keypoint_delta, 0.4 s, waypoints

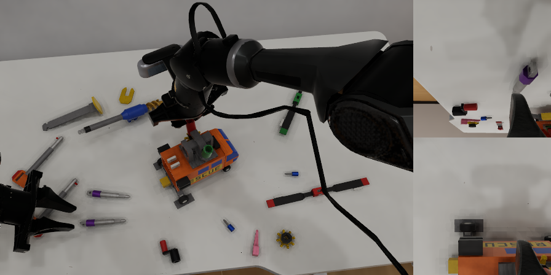R -41 583 394, -14 96 22, 87 2 49, 28. L -264 670 225, 69 73 4, -9 3 100, 30. Camera 718, 0 86 51, 100 0 0

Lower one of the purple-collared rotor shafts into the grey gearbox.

R500497506507501500500501495 L500500500501500495500500504
